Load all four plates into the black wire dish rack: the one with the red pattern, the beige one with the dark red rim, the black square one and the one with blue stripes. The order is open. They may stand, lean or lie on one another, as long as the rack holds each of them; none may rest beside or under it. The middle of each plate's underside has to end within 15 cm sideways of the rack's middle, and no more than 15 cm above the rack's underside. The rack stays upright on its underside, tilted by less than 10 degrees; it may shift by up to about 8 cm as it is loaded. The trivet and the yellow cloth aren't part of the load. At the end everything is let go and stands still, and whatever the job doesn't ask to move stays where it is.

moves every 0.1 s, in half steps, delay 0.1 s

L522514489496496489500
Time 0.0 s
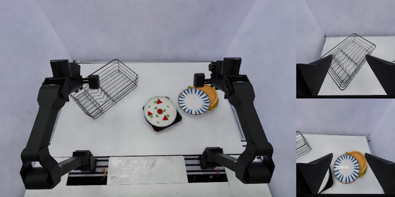C559 R573641367497563578600499504085 L423640363500563577600501499086

L543530478492490481500
L571546462487484469490
L586556454483480461490
L598566448481478454490
L599568446481476454500
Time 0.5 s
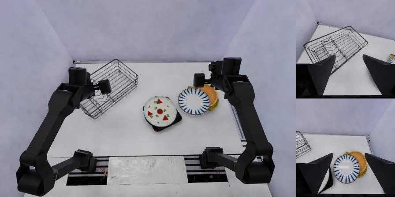C559 R573641367497563578600499504085 L439650355507570571597479512073

L602568446481476454488
L602566446481476454500
L602566446482476452488
L602566446482476452500
L602566446481478454488
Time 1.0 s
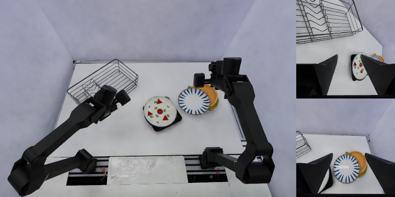C559 R573641367497563578600499504085 L464666341521576562577448537055

L604566447479478452500
L604566447479476452489
L604566447481476454500
L598564448482476455490
L594560450482478455500
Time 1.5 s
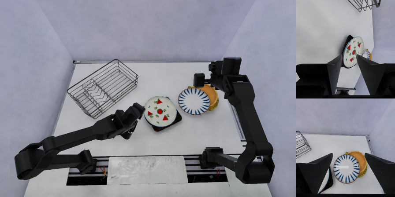C559 R573641367497563578600499504085 L490683327539574555543433560037

L575548460485482465493
L559538471488486473500
L530520485496494486500
L509506495499498494500
hold
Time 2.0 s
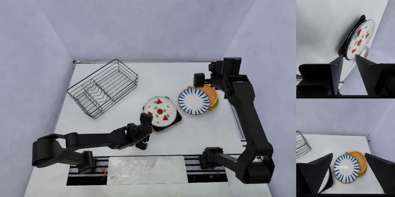C559 R573641367497563578600499504085 L504693320549569554519431570031

hold
hold
L513514506497498497500
L530526511497496495500
L535532518498498493500
L531534519
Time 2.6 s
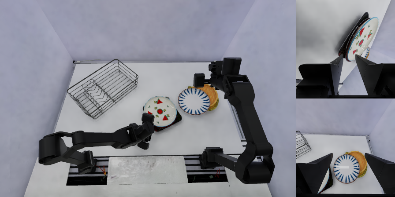C559 R573641367497563578600499504085 L508696321549568554517432571031

L527530521
L525528523
L521528525
L521526522
L513514513500498500469
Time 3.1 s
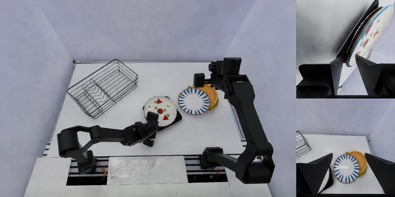C559 R573641367497563578600499504085 L514703327551567554515431571031

L502510504499498502469
L496508499499498502484
L494510501499500502487
L496508499499500502487
L494508498497500503487
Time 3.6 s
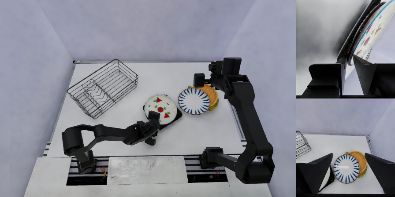C559 R573641367497563578600499504085 L516703328551566555515430570013

L494508498
L496506499
L497506500
L497506497
L496506499
L496506499
L496506499
L497506497
L497504497500500503514
L497504500500498500510
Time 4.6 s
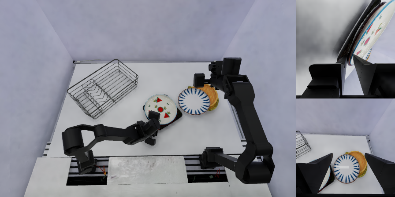C559 R573641367497563578600499504085 L516703328551566555515431570013

L496506499499500502510
L497508497
L497506497
L496506499
L496506499
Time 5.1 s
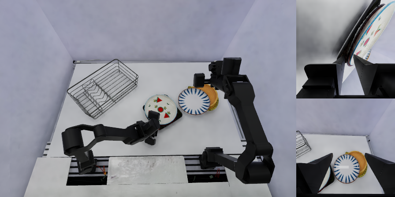C559 R573641367497563578600499504085 L516703329551566555514431571021

L500510503
L504514508
L507514511
L504516511
L502512504500500503479
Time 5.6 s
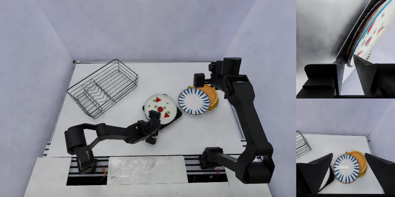C559 R573641367497563578600499504085 L517704330551566555514431571021

L497510500500500503479
L496510499499500502485
L496506499499500502486
L497508497497500503486
L496508499
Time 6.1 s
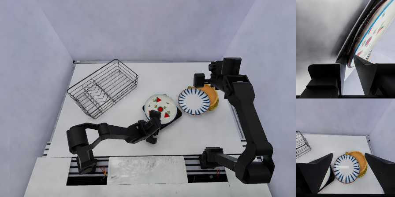C559 R573641367497563578600499504085 L518705330551566555514430570015

L496506499
L496506499
L496508499
L494506501
L496506499
L496508499
L497506500
L496506499
L493486497
L489468494
L480440502
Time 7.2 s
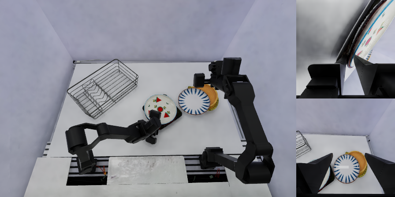C559 R573641367497563578600499504085 L517704330550568554516432571015

L475426508
L452418531502496501490
L433414549503494503490
L421406563504492498490
L417404565506492499490
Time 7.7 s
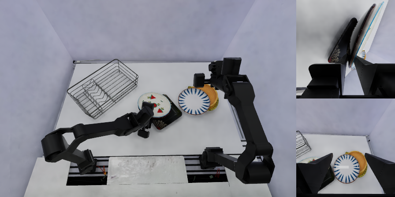C559 R573641367497563578600499504085 L504689336545571554516434573013

L419406563504494501490
L416406566504494501490
L411416569503494500490
L408422573506494499490
L405440577506494499490
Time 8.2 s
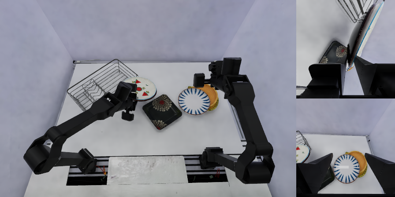C559 R573641367497563578600499504085 L483669352541571556512434574013

L401452579506494502490
L398468582506494502490
L397478584504494501490
L401484582506494502490
L409486575506494502490
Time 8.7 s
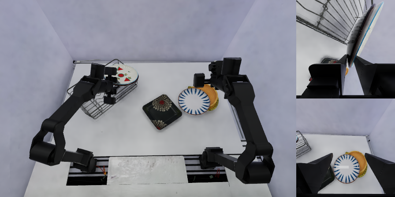C559 R573641367497563578600499504085 L457663372537572559508434575013

L431486557504496501490
L449484544
L477486522
L495486509
L503486503507500501490
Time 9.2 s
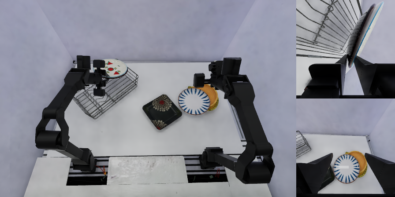C559 R573641367497563578600499504085 L444664383535572560506434575013

L502486504507500501490
L500486503
L500484503
L502488501
L502494501
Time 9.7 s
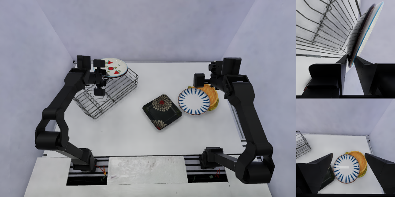C559 R573641367497563578600499504085 L444662383535571562506433574013

hold
hold
hold
L502520504498500499490
L504542508
L502568507487502500490
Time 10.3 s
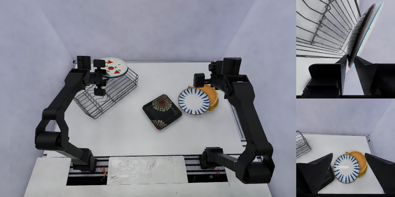C559 R573641367497563578600499504085 L444664384535570562506432573013

L503580505476502501490
L502576504472500500490
L500568503473498502490
L498554499473498502490
L499546494473498502490
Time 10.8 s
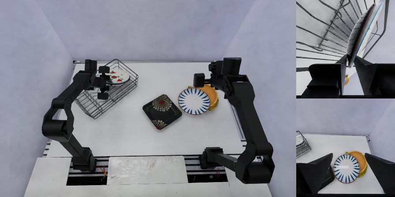C559 R573641367497563578600499504085 L445681385535581547506448585013

L501542493470498502490
L500540490469496501490
L500544487466496501490
L498548486465496502490
L498544486469498503490
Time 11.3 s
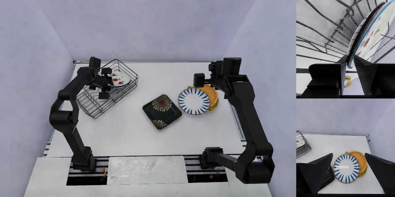C559 R573641367497563578600499504085 L445688384534589529506467594014

L497542485473498502485
L497532488483498502484
L496524489489498501483
L496522489490498502483
L496522489492498501490
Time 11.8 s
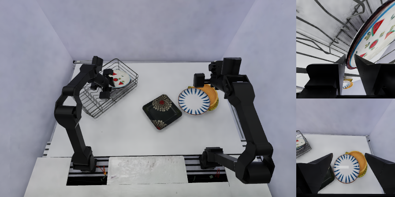C559 R573641367497563578600499504085 L446691383534592520506476597018

L496520492493498502490
L496522489492498501490
L496520489492498501490
L496522489493498502490
L495520491493498502490
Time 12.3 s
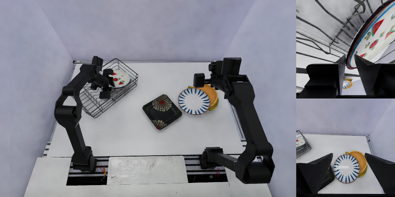C559 R573641367497563578600499504085 L446691383534592521506476597018

L496520489492498501515
L498520490492498501515
L495520491493498502514
L499512492494500501500
L500504497
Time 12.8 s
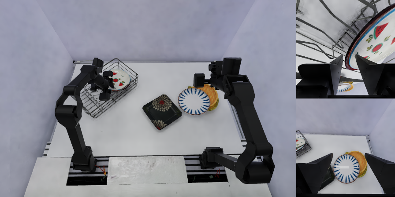C559 R573641367497563578600499504085 L445694382532593517504481598032

hold
hold
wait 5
L495480496
L489462491
L502432478512510504500
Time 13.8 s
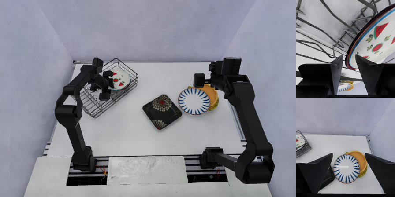C559 R573641367497563578600499504085 L444692381532593516504482598031

L520414465522522508500
L561438444532534511500
L589472425537538512500
L602504415538538513493
L599510415538536513493
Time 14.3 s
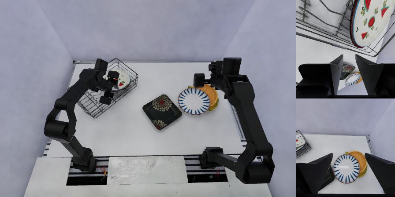C559 R573641367497563578600499504085 L457679368531590530529461587030

L597522414534532512494
L594526414531530509500
L592538415528528510500
L589544415527526508500
L582544420525522507500
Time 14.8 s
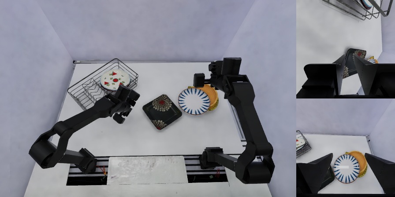C559 R573641367497563578600499504085 L481687345534583545556444561022

L576540425523520506500
L559532442516516505500
L544524458512512504500
L521512481506504502500
L505502494
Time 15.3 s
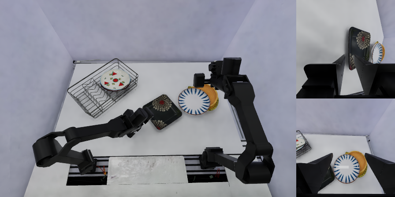C559 R573641367497563578600499504085 L495695330537577551567439543022

hold
hold
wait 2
L512512514
L524524527
L532534533500498497500
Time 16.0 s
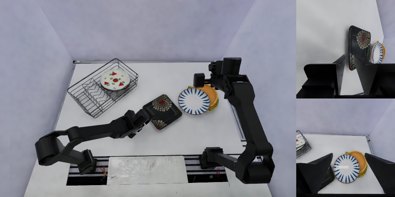C559 R573641367497563578600499504085 L497697332536577552567439543022

L534538535
L527536530
L521534525
L517528524
L515530523
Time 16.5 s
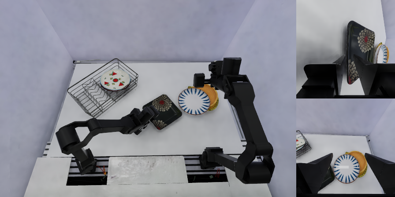C559 R573641367497563578600499504085 L503706339537577552566439544022

L510518513500500500478
L505504504500500500478
L501500498500500500491
L501500498500500500494
L500500500500500500494
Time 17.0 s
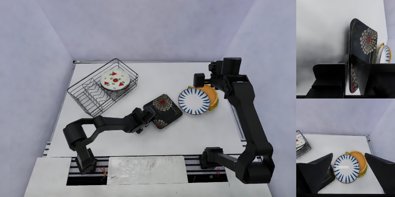C559 R573641367497563578600499504085 L505709341537577552566439544006

L501498498500500500494
L501500498
hold
hold
hold
L497480497
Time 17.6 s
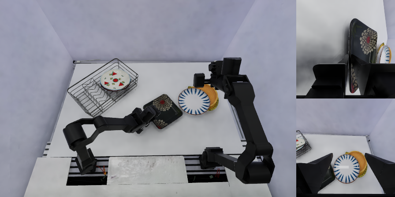C559 R573641367497563578600499504085 L505709341536577553566439544006

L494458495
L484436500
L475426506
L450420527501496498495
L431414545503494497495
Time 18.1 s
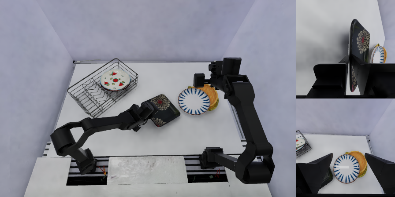C559 R573641367497563578600499504085 L500697341535578552566440545005

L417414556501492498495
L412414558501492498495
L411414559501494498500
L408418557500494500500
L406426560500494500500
